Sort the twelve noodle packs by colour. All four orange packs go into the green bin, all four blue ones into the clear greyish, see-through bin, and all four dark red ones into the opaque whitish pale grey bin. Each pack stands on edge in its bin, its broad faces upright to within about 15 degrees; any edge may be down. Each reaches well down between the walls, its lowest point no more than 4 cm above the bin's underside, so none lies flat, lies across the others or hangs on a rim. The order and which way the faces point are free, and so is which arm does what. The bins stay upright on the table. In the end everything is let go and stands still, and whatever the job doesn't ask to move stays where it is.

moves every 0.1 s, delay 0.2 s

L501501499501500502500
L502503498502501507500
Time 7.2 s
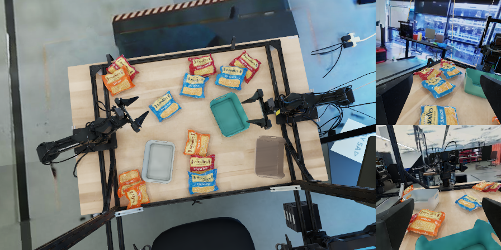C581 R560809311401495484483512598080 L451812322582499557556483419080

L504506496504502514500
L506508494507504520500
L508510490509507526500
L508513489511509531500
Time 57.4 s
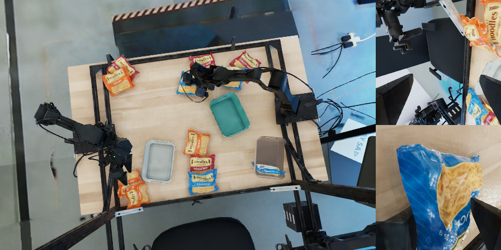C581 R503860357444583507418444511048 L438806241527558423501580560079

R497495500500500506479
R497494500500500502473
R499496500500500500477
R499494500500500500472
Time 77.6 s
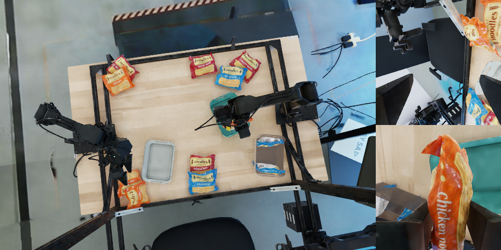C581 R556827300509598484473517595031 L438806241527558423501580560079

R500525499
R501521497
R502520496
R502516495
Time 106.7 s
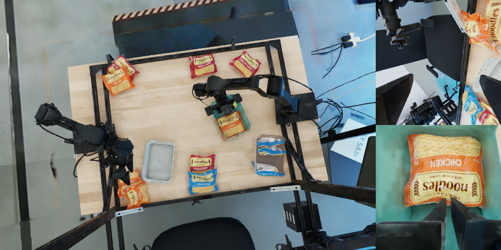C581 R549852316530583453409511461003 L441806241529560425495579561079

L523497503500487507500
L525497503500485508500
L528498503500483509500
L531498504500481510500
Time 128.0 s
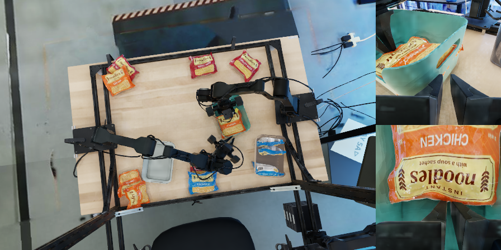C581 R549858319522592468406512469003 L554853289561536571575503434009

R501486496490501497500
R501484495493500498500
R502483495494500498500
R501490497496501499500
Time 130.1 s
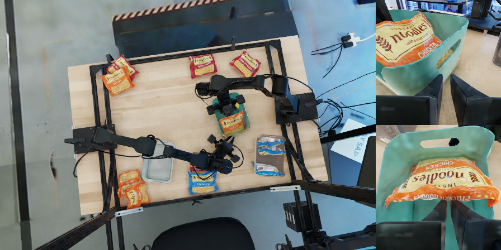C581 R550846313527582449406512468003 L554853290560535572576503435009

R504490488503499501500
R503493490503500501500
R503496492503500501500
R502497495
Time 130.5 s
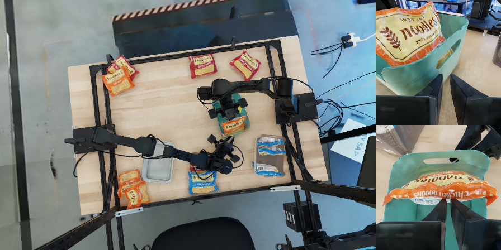C581 R552841308527583451406511468003 L554853290560535572576503435009

R501498496502500501500
R501498496
R502499495502499501500
R502498496
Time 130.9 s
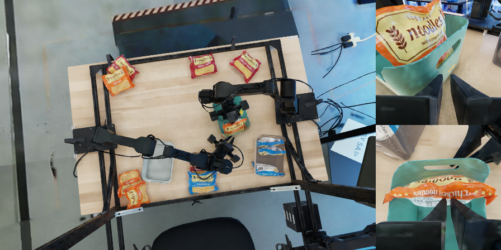C581 R553840306526585453406511469003 L554853290560535572576503435009

R501498496502500500500
R501499497
R501499498
hold
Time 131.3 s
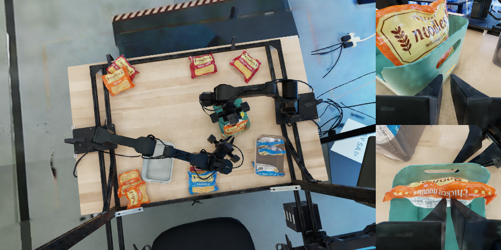C581 R553840304526586455406512469003 L554853290560535572576503435009

hold
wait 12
R501500496502499501500
R502499493504499502500
R503498490505499502500
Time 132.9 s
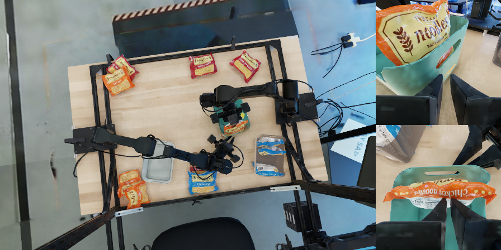C581 R554839304526586456406512468003 L554853290560535572576503435009

R503499490505500501500
R503500492505500501500
R502499492504500502500
R501499495
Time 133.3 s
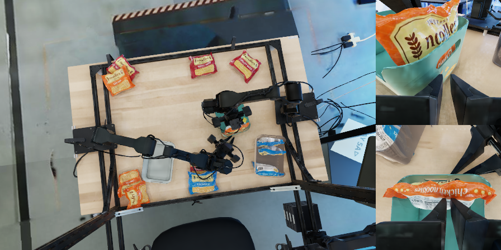C581 R555839300524589462406512468003 L554853290560535572576503435009

R501500496502500501500
R501500496
R501500496
hold
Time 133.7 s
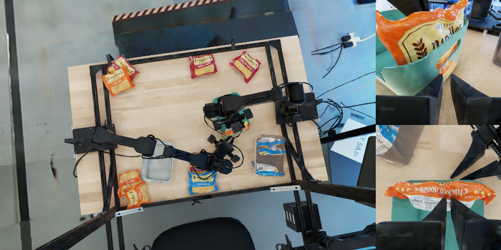C581 R555839298523591466406511468003 L554853290560535572576503435009

hold
R500500502
R499499504
R499499504
R499499502
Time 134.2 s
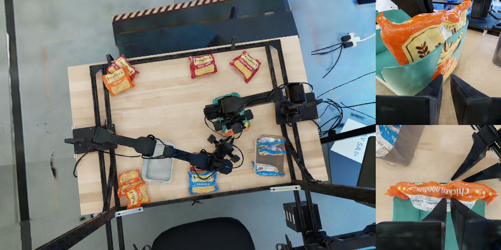C581 R555839298523591466406512468003 L554853290560535572576503435009

hold
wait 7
R499499501 L498496496
R499498502 L496494491
R499497503 L495492488
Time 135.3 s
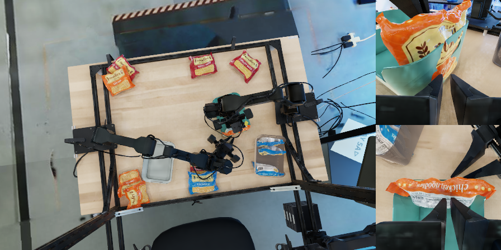C581 R555838299522591466406511469003 L554853290560535572576503435009

R499498503 L496492488
R499498503 L497493489
R499498502 L496494491
R499497502 L496493490
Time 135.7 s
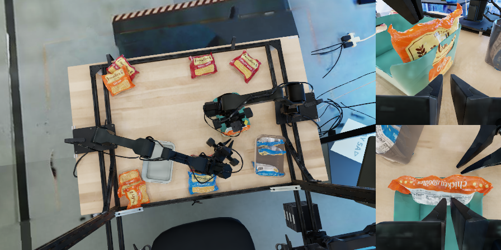C581 R555837300522591466406511468003 L553850286560535572576504435009

R499497503 L495492488
R499497503 L496491488
R499498502 L497494492
R500498502502500500516 L494495495498502501500
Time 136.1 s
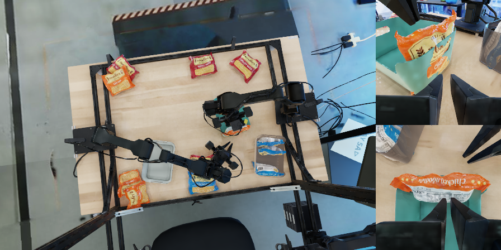C581 R554836300522591466406511468003 L551847282560535572576504435009

R500497502502500500516 L489495497496504503500
R499497502502500500510 L487495496494506504500
R500497502 L490496497495505503500
R499497502501500501515 L490497499495505503511
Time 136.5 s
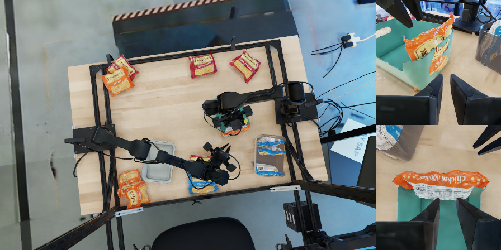C581 R554835301522592468406511468018 L548844279562539568573503432009

R500497501501500500515 L488497500494507504511
R499496501501500500510 L486497501493508505507
R500496502 L488498500494507504500
R500497502501500500516 L488497500494506504515
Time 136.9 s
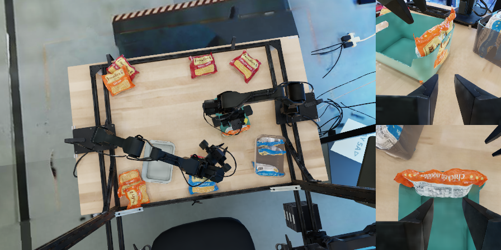C581 R554834302522593469406511468033 L543843279565548560568500426019

R500497502501500500515 L487497500494507505515
R499496502501500501509 L486496500493508505510
R499497502 L488498500494507504500
R500497502502500500516 L487497501494506504516
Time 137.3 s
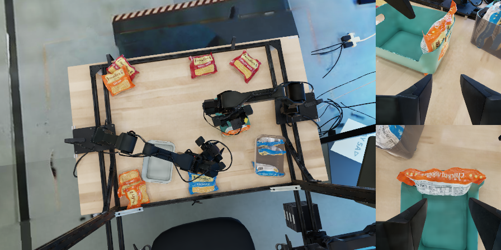C581 R554832303521593470406512468048 L538841279566557549561497421033

R500496502502500500516 L486496501494507504516
R499496501501500501510 L485498499493508505510
R499497501 L488498500494507505500
R500497502501500500515 L488498500494506505516
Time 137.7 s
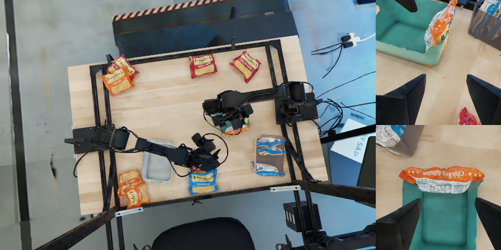C581 R553831303521594472406512468064 L532839279567564537554493416049

R499496502502500500515 L486497501494507505516
R499497502502500500509 L485497500493508504510
R500497501 L488497500494507504500
R500497501 L488498500494506504516
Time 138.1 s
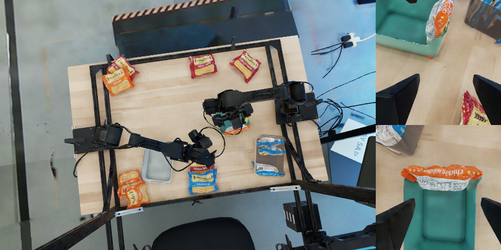C581 R553830304520594474406511468078 L527838280565572525546488412064

R500497501501500500500 L487496501493507504516
R499496501 L485497501493508505510
R499498501 L487497500494507505500
R500497501501500501500 L487496500494506504500
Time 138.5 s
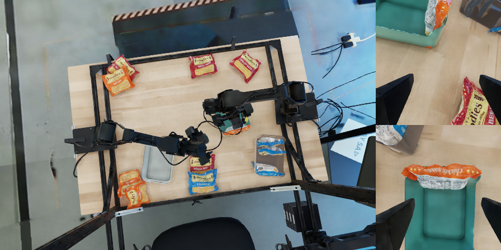C581 R553828304520595475406511468079 L522836280563577512539482410079

R500497500 L486497500494507504500
R500498501502500500500 L485497501493507505500
R500498500 L488497500494507505500
R498494497501501501500 L489497499495506504500
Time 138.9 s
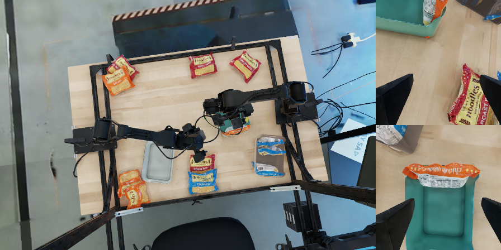C581 R552827305519595476406511468079 L517835280559581500532476408079

R497490493500501502500 L490497499495506503500
R496488492500501503500 L489497500495505503500
R496488492500501503500 L489498500495505503500
R496488491499501503500 L490497500495505503500
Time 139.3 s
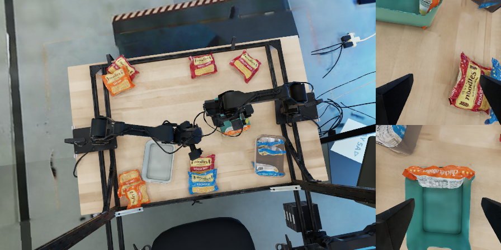C581 R552824303517596477406510469079 L512833280554584489527471408079

R498493494 L492498499497504503500
R498495491499501502500 L493498500497504502500
R496497489500502503500 L493499500497504502500
R495497486500502503500 L493498501496504502500
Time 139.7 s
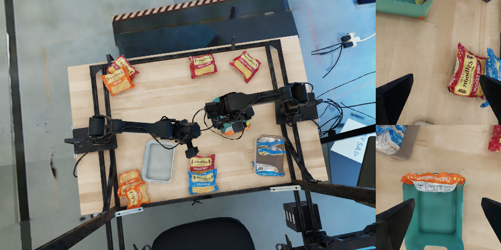C581 R550821300514596477405506469079 L509832280549585481523466409079

R495497486499502504500 L492497500496504503500
R495497486499501504500 L492497500496504503500
R495497486499502504500 L492497500496504502500
R495497486499502503500 L492498499497504502500
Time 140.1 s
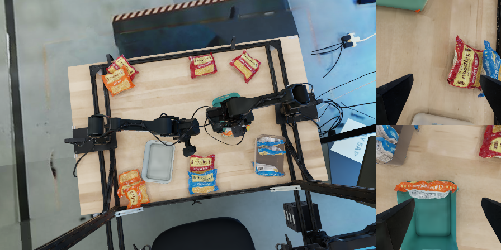C581 R549819295509597476404502472079 L506831281545585474519462409079

R496500487499502503500 L493497499497504502500
R495502487499502503500 L492498500497504503500
R495503486500502504500 L493497501496504502500
R495504486500501504500 L492498501496504502500
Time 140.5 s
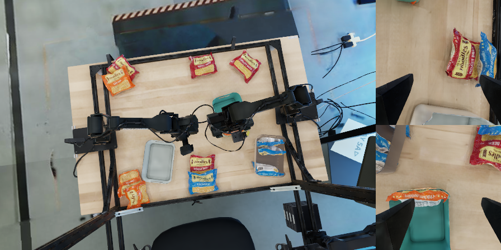C581 R547819289504597475404497474079 L503830281541585468516459410079

R496504487499501503500 L492498499496504503500
R496503486499501503500 L492498500496504503500
R495503486499502503500 L493497500496504503500
R495504486499502504500 L492498500496504502500
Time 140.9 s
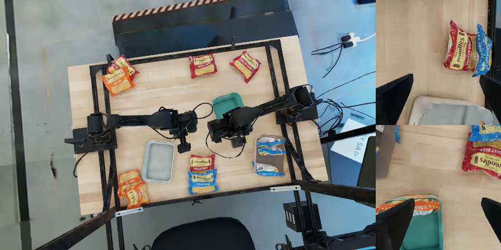C581 R545820284498597474404491475079 L500829281537584461512454412079

R495505487500502504500 L492498500497504502500
R495506487500502503500 L492498501497504502500
R496505486499502503500 L493497501496504502500
R496505487499501503500 L492498500496504503500
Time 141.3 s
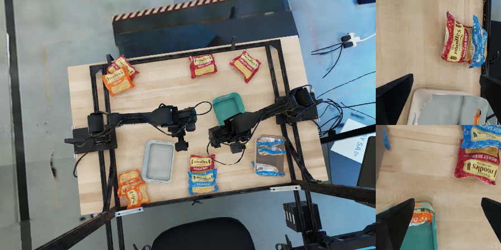C581 R543822278492596473404486477079 L497828281532583455509450414079

R496506487500501503500 L492498499496504503500
R495506487500502504500 L492498500496504503500
R497504492 L496499500498502502500
R497504492499501502500
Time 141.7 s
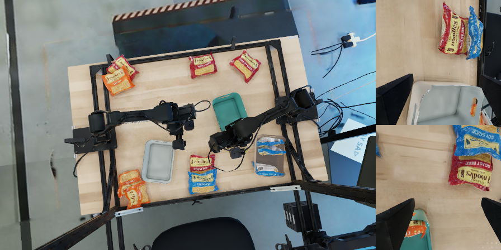C581 R541824273487595473404481479079 L494827281526582449507446416079

R496505490499501502500
R496506487499501503500
R496506487500502503500
R495507487500502503500
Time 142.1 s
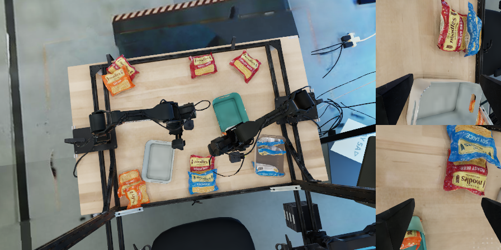C581 R540825268483595472404477481079 L493827281525582448506445417079

R495507488500502503500
R496506487499501503500
R497504493
R497504492499501502500
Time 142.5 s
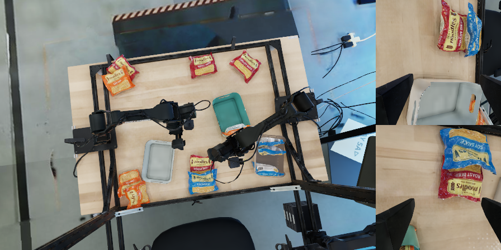C581 R538828263478594472405473483079 L493827281525582448506445417079

R496506490500502503500
R496507487500502503500
R496507487500501503500
R495506487499501504500
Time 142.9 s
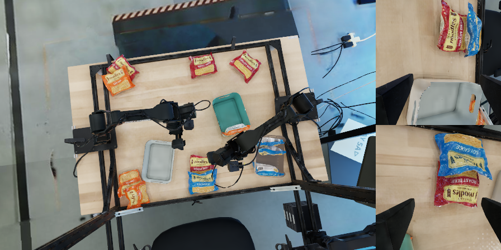C581 R536830259474592472406469485079 L493827281525582448506445417079

R495507487499502504500
R495507488500502503500
R496507488500502503500
R495506487499501503500
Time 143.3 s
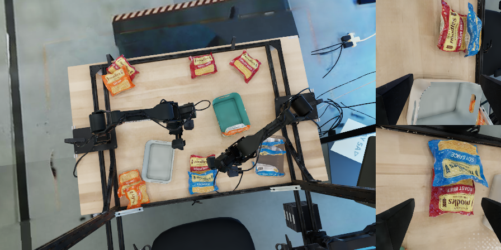C581 R535832254469591471408464487079 L493827281525582448506445417079

R495506487499502503500
R496506487500502503500
R495505487500502503500
R495506487500501503500
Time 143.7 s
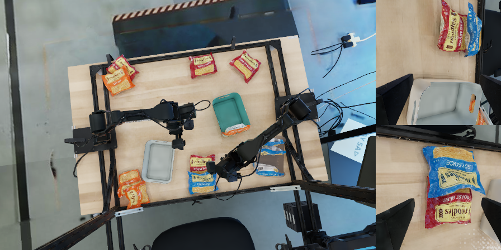C581 R533834249464589471409460489079 L493827281525582448506445417079

R496506489499501503500
R497504493
R497504493500501502500
R497503492500501502500
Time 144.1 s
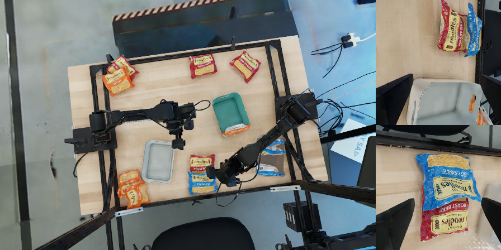C581 R531836244460587471411456490079 L493827281525582448506445417079

R497503492500501502500
R497502492499501502500
R497503494
R497502494500501502500
